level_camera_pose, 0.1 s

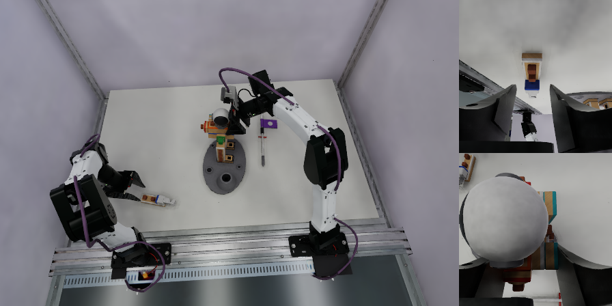R -13 797 586, -85 53 1, 4 4 100, 63. L -342 912 369, 23 97 -3, 17 -1 98, 50. Camera 974, -1 86 51, 100 1 0
R497699396415553501504504600063 L414728342523597497517499598050

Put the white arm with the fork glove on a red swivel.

R497699396415553501504504600022 L415730342525597496518499598060
